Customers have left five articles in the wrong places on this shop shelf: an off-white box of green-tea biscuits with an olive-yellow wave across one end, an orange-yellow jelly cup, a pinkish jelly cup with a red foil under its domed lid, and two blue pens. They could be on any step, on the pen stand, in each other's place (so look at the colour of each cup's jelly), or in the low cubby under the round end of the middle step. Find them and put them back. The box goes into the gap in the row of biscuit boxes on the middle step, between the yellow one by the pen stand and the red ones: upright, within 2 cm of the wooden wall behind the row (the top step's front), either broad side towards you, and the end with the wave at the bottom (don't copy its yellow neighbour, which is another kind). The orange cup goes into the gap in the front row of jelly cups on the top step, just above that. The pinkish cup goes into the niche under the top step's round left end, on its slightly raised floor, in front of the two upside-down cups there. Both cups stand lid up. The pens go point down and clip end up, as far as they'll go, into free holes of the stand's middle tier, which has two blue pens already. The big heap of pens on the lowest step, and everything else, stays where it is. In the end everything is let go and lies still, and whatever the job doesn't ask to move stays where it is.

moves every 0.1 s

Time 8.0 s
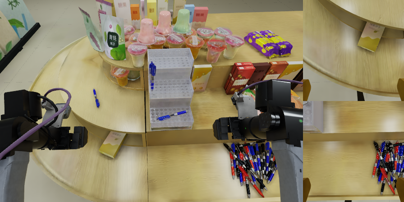C549 R570619319499587549600499502094 L434620314500588547600499501093

L497497513503496501489
L493495525505492502489
L492496543508489502468
L494496556509487503473
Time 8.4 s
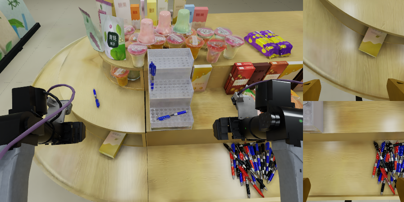C549 R570619319499587549600499502094 L434622321497588547600499506063

L497496571512485503463
L499496581515483503476
L500499587517481503488
L500500589518480504500
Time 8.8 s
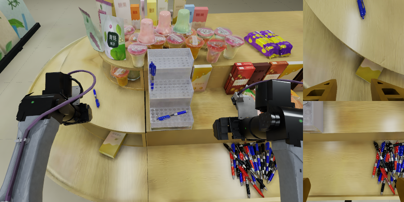C549 R570619319499587549600499502094 L436628343490585552598501518033

L499502587518481504500
L498504585518482503500
L495508574517484503500
L493510566515487503500
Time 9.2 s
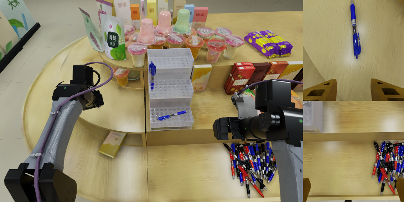C549 R570619319499587549600499502094 L438636367480580557595501532033

L489509551512490503500
L485505541511492502500
L488501530509495502500
L491498524507498501500
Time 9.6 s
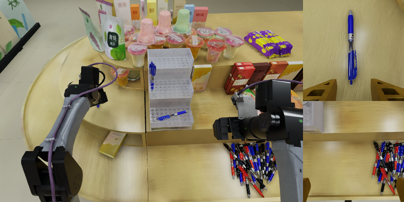C549 R570619319499587549600499502094 L437643377477577559593500536033

L492496518506498501500
L492496515505498501500
L493498511503498501500
L494502508
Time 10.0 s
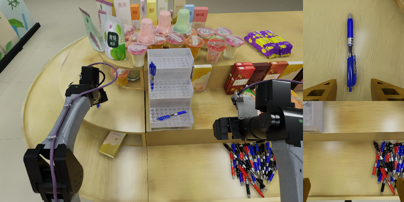C549 R570619319499587549600499502094 L436644379477577560593500536033

L495501507
L495500507
L495501506
L495501505
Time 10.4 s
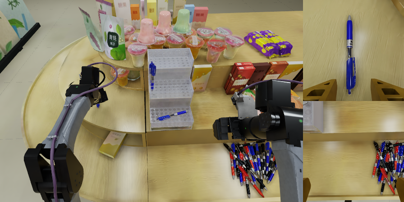C549 R570619319499587549600499502094 L436643379477576561593499536033

L495502504
L495502504
L495502504
L495502504
L495502504
L495502504
L495502504
L495502504
L495503502
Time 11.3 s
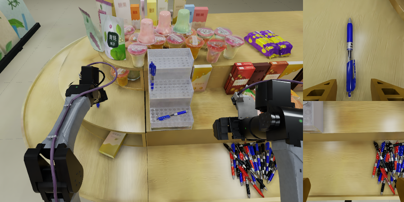C549 R570619319499587549600499502094 L436643380476575562593499537033

L496503501
L498503501
L498502501
L498503501
L498503501
L498502501
L498503501
L498503501
L498502501
L498503501
L498502501
L498505507500502500500
L497508514500504500500
L492517522500504500500
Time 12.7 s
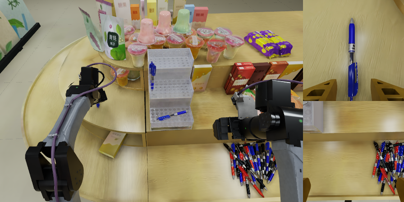C549 R570619319499587549600499502094 L434646382476576561593500537033

L490522527500504500500
L491520528501504500500
L493515528502504500500
L496507524504504500500
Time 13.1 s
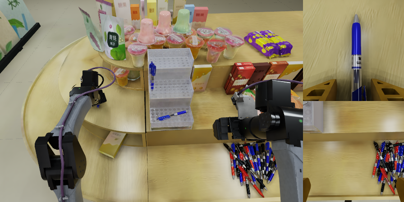C549 R570619319499587549600499502094 L430656387476577558593501538033

L498504520503504500500
L500506514501504500500
L501508511500504500500
L501506505499502500500
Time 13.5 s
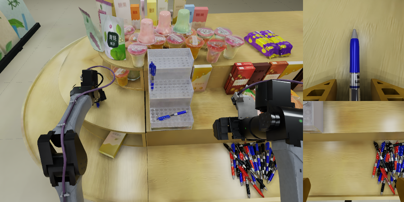C549 R570619319499587549600499502094 L429656392475574562593500537033

L501505500
L502505498498501499500
L502505498
L502505498498501499494
L501505498498501499494
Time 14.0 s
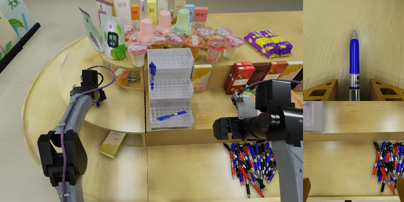C549 R570619319499587549600499502094 L429656392475574562593500537029

L501505498498501499488
L502505498498501499488
L502505498498501499488
L502505498498501499491
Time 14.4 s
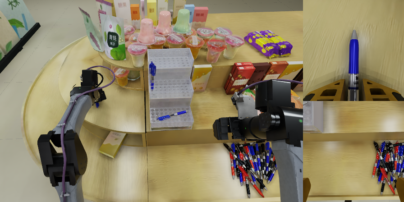C549 R570619319499587549600499502094 L429656392475574562593500537014

L502505498498501499492
L502505498498501499494
L502505498498501499495
L502505498498501499495
L502503494495501499504
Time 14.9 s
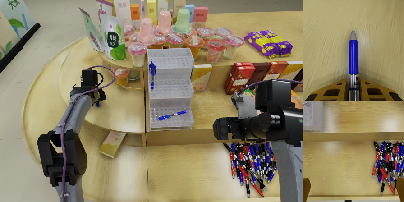C549 R570619319499587549600499502094 L429656392475574562593500537010

L503501489491501499500
L502494490492501499500
L502488493494501499500
L501486495497500500500
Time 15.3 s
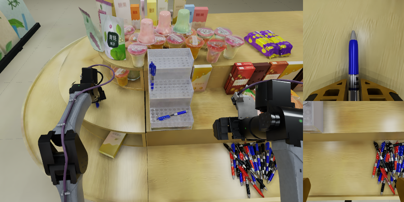C549 R570619319499587549600499502094 L429655391476578558593501537010

L501484498
L500487499
L500489500
L500492500
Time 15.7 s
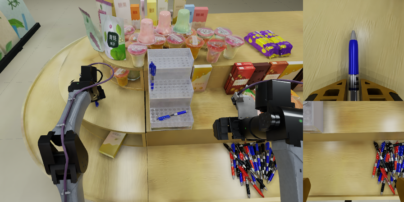C549 R570619319499587549600499502094 L429653390476579557593501537010

L500492501
L500488504504500501500
L499484507506500501500
L499483507506500501500
L499484507506500501500
L499484507506500501500
L499484507506500501500
L500484506506500501500
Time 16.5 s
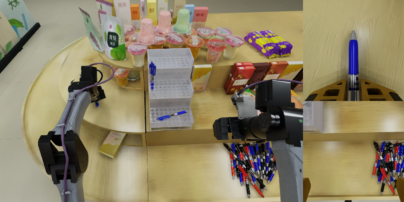C549 R570619319499587549600499502094 L429654390476579557593501537010

L499484506506500501500
L499485505505500501500
L500486504504500501500
L500486503504500501500
L500486504504500501500
L500486504504500501500
L500486503504500501500
L500486504504500501500
L500486504504500501500
L500486503504500501500
L500486503504500501500
L500486504504500501500
L509479497505505500500
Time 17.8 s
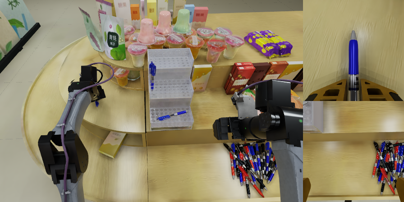C549 R570619319499587549600499502094 L429653391476578558593501537010

L518471491505510500500
L525464481506514500500
L528451474508517501500
L535448462509521501500
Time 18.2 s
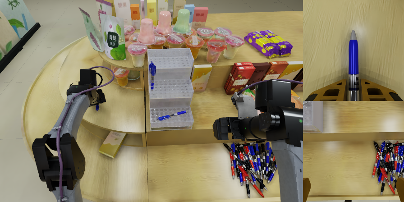C549 R570619319499587549600499502094 L433653384482580557596501528010

L542447457510524501500
L549456447510527501500
L552464442510529501500
L552474439511530501500
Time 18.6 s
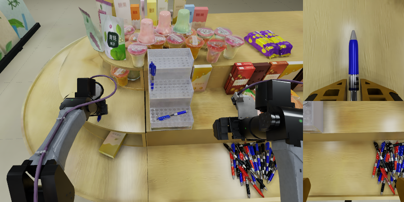C549 R570619319499587549600499502094 L444648364497579561600500506010

L551478439512531500500
L550481441514530500500
L549482443515530500500
L547485446515530499500
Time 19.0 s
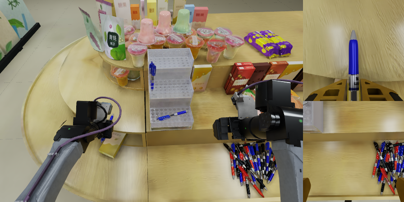C549 R570619319499587549600499502094 L457650342514577563598499479010

L545489447515529499500
L541496454514526499500
L538501458513524499500
L533504469511521499500
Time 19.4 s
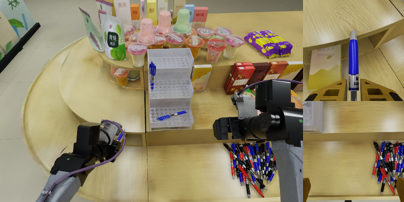C549 R570619319499587549600499502094 L467654327528573562591499459010

L529505476510519499500
L527509484509517499500
L526513488508517500500
L528521490507517500500
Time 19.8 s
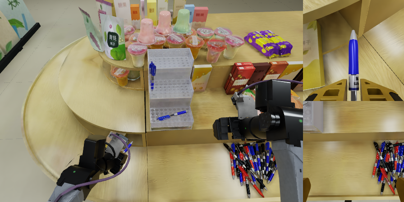C549 R570619319499587549600499502094 L473663319537573557584500446010

L529527492508517500500
L528536493506515499500
L525542495505514499500
L520537499505511499500
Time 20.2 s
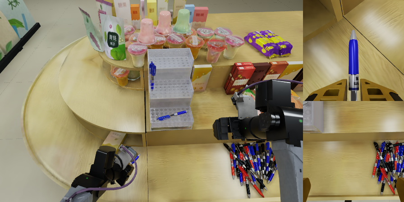C549 R570619319499587549600499502094 L479679313542576549577499436010

L517530503506509498500
L514517507508507498500
L512511507508506497500
L511504507508505497500
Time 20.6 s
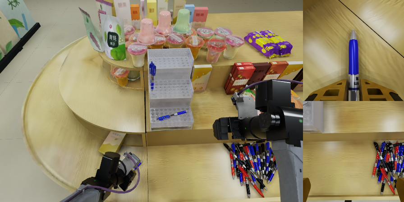C549 R570619319499587549600499502094 L480693311543577546574499433010

L510502505507505497500
L508502502505504498500
L507504498502504499500
L505504496501504500500
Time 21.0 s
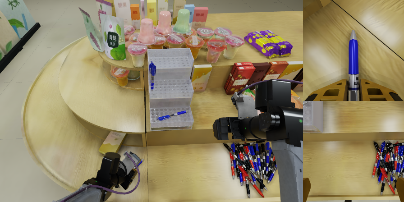C549 R570619319499587549600499502094 L481693313545574549574500432010

L505504494500504500500
L504504493499504500500
L504504493499504500500
L502503495499502501500
L499501498498499501500
L499501498
L499501498
L499501498
L499501497
L499501498
L499501498
L499501498
L499501498
L499501498
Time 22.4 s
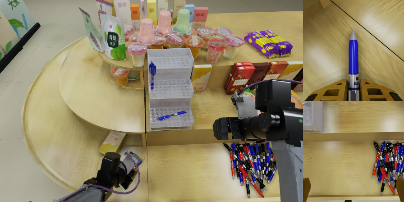C549 R570619319499587549600499502094 L482693314545574550574501432010

L499501498
L499501498
L500501498
L500501498
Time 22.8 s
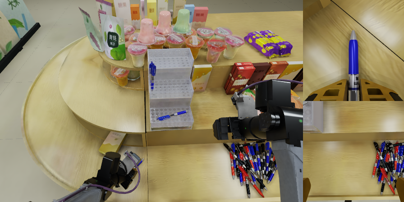C549 R570619319499587549600499502094 L482693314545574549574500432010

L500500499
L500500500500500500500
L500500500500500500521
L500500500500500500521
L500500500500500500513
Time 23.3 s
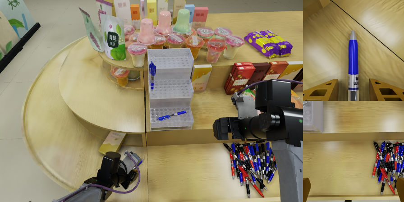C549 R570619319499587549600499502094 L482693314545575549574500432029

hold
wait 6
L499494499
L499488497498500501500
R494506497496494496489 L497479496497499501500
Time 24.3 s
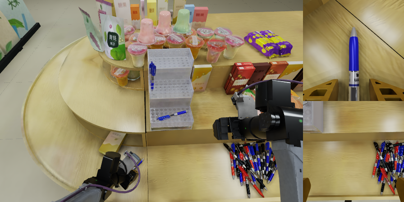C549 R570619319499587549600499502091 L481693313543577547574499433030

R488513494492487493489 L497470498
R472516494489475489465 L494461499499497499500
R461518493488467486471 L490459498497495499500
R445523491485457483464 L476452496496489500500
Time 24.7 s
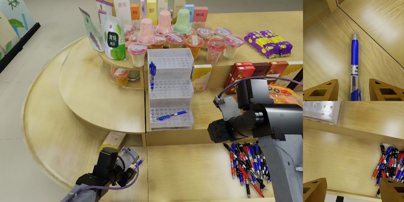C549 R559622319495591542596492528050 L478683312541579546576498435030

R437526489485450480477 L464446496494484500500
R432529487485446478488 L451442493494478500500
R433529487486444477500 L445443490493475500500
R434528486488444476500 L441449485491473500500
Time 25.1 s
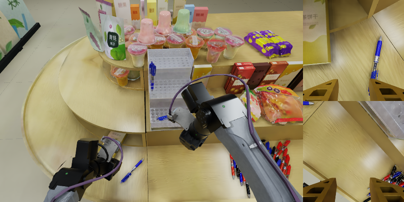C549 R533632318494597524561484578033 L462664313528581551590497456030

R435528485490444476500 L440454482489472500500
R436530484492445476500 L440454480490471500500
R438531483493445476500 L441454479491471500500
R439532484495446477500 L442454479493471500500
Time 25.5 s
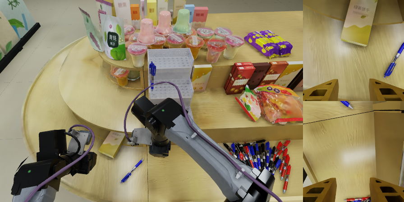C549 R507643315502599516504484599033 L441648309509585551599496490030

R440533484497446477500 L442456479493470500500
R440536485499448479500 L444458480494471500500
R439538486500449480500 L445459481495473500500
R450545488499456482500 L451463483497476500500
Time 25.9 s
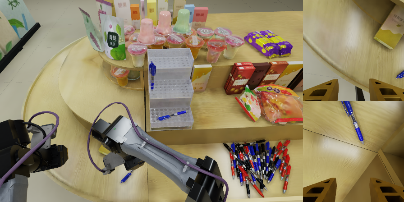C549 R484657310512598517451491586033 L420633305491588547597498523030

R461552489498462484500 L455467484498478500500
R482550495498474486500 L464472487499482500500
R494546501498483489500 L468474490500485501500
R505532504500491493500 L475480494501489501500
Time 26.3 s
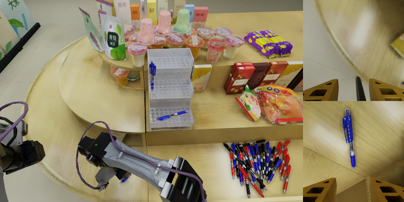C549 R476671308517597519430498571033 L408624301481589542591499542030

R508521505500495496500 L479483496502491501500
R509512505501497497500 L485488498502494501500
R507506503501497498500 L488490500503496501500
R508501503500498498500 L493493502503497501500
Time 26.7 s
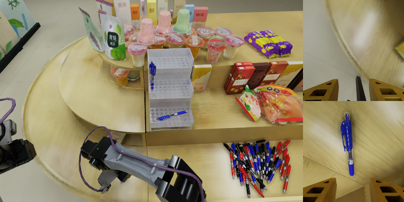C549 R476677308517597520428498569033 L404622299479589540588500548030

R509498502500499497500 L494494503503498502500
R509496502500499497500 L495494504503499502500
R510496501500499497500 L495494504503500502500
R510496501500499497500 L496494505503500502500
